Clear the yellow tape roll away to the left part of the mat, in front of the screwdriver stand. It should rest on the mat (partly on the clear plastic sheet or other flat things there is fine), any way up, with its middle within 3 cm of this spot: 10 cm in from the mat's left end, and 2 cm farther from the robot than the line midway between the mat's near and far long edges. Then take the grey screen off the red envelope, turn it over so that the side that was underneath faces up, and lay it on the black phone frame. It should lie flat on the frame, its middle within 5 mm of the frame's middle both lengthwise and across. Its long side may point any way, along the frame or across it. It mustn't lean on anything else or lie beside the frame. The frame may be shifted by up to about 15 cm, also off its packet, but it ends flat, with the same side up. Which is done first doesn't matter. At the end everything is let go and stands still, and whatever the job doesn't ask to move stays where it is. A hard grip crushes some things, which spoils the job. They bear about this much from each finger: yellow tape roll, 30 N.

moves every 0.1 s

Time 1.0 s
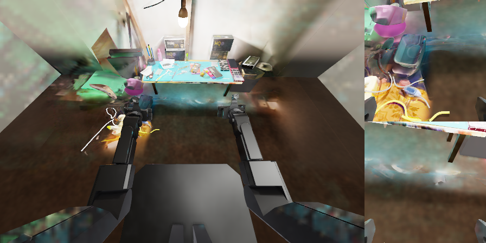C560 R570629354508553585599488498099e577606236 L434631351489553584599515503099e430606234

B505499498
L497500499 B510498498
L497499499 B515497498
B518497497
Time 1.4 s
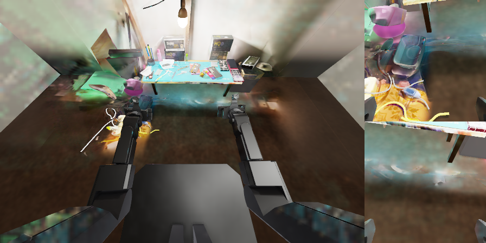C560 R572629350507553585599488500099e581606233 L436630346488553584599515504099e434606228

B520496497
B520496497
B520496497
B520495497
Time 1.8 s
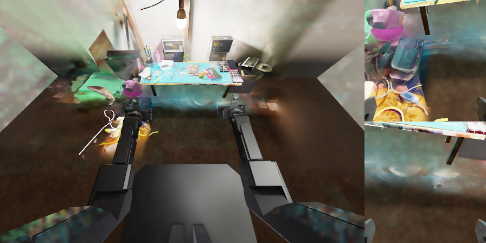C560 R570628351508553585599488499099e578605234 L434629348489553584599515503099e431605231

B520495497
B521495497
B521496497
B521496497
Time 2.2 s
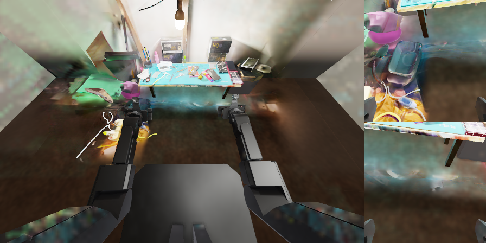C560 R571630351508553584599488498099e578606233 L435631349490553584599515503099e431606231

B520496497
B520496497
B520495497
B520495497
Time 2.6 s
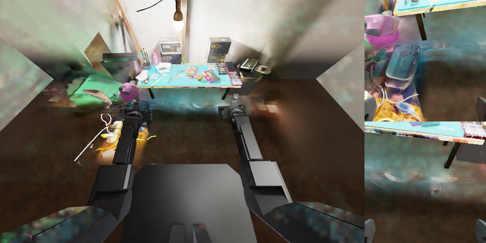C560 R569632353507553585599488499099e578609236 L434633350489553584599515504099e431609232

B520495497
B521495497
B521496497
B521496497
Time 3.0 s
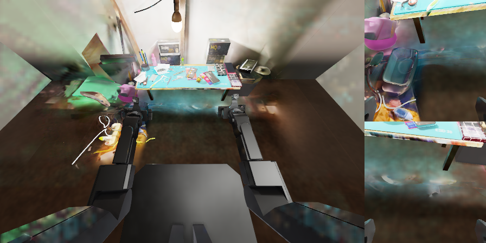C560 R571628353508553584599488498099e578605235 L435629350490553584599515502099e431605233

B520496497
B520496497
B520495497
B520495497
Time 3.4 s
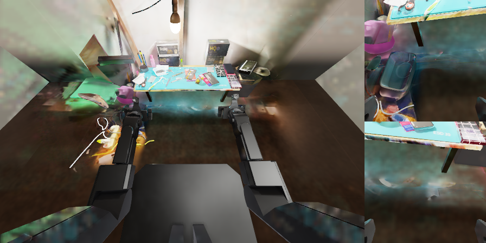C560 R574629353507553585599488499099e581606235 L438631349489553584599515503099e435606231

B520495497
B520496497
B520496497
B521496497
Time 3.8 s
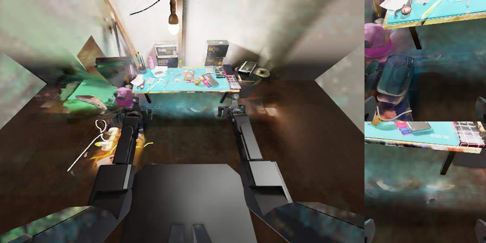C560 R572631352508553584599488499099e579608234 L436632349489553584599515503099e433608231

B521496497
B521495497
B521495497
B520495497
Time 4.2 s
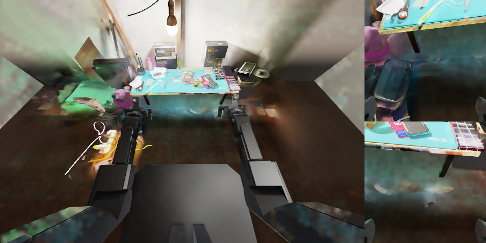C560 R573629349508553584599488498099e579606231 L437630347490553584599515502099e432606229

B520495497
B520496497
B520496497
B520496497
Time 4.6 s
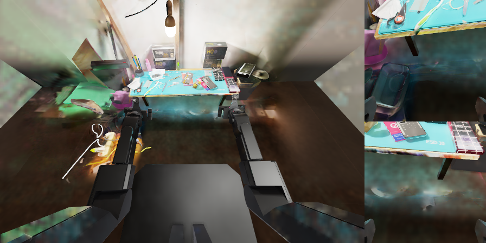C560 R568627354507553585599488499099e576604236 L432628350489553584599515503099e429604232

B520496497
B520496497
B521495497
B521495497
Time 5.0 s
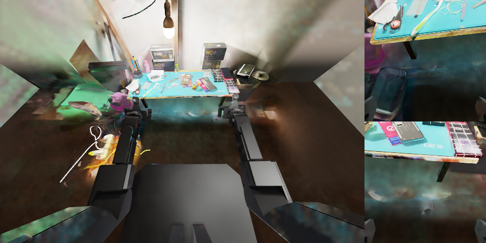C560 R573631352507553585599488499099e581608234 L438633349489553584599515503099e434608231

B521495497
B521495497
B520496497
B520496497
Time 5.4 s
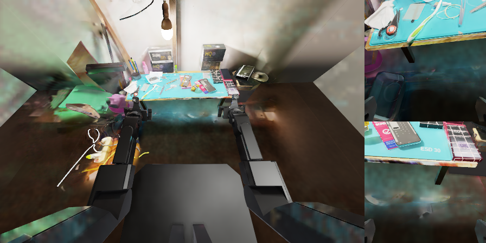C560 R574628351507553585599488499099e582605233 L438630347489553584599515504099e435605229

B520496497
B520496497
B520496497
B520495497
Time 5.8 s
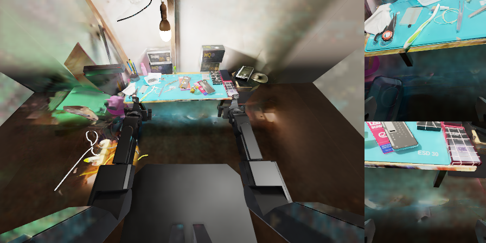C560 R573627353508553584599488498099e579604235 L437628351490553584599515503099e433604233

B521495497
B521495497
B521496497
B521496497
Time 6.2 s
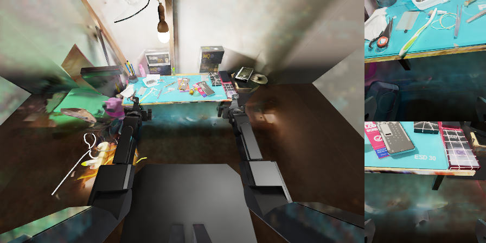C560 R576627352507553585599488499099e585604235 L441628348489553584599515504099e438604231

B520496497
B520496498
B520495497
B520495497
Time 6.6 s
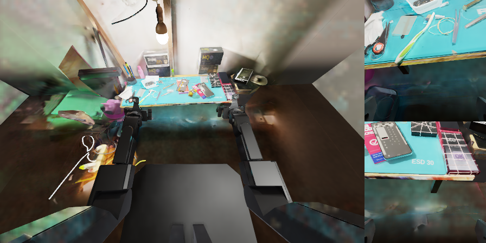C561 R566630349507553585599488499099e574607231 L430631346489553584599515503099e427607228

B520495497
B520496497
B520496497
B521496497
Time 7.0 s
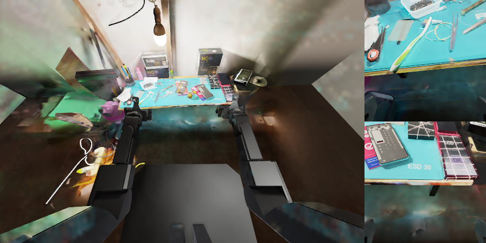C560 R571630351507553585599488499099e579607234 L436631348489553584599515503099e433607230

B521496497
B521496497
B521496497
B520495497
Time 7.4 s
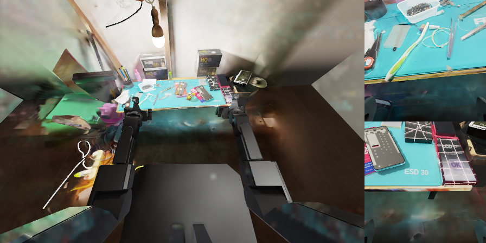C560 R570630353507553585599488499099e577607236 L434632350489553584599515503099e431607232

B520495497
B520495497
B520496497
B520496497
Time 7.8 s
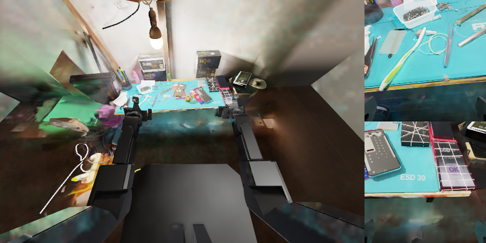C560 R571630350507553585599488499099e578607233 L435631347489553584599515503099e431607229

B521496497
B521496497
B521495497
B521495497
